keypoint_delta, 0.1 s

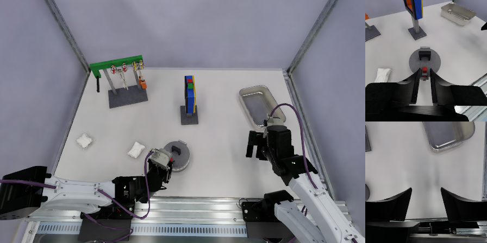R 301 751 329, 5 71 71, 100 0 -8, 84. L -57 751 279, 46 28 84, 88 0 -48, 25. Camera 854, -1 85 52, 100 1 0

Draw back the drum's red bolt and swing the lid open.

R500500500 L501501501494498503504498498
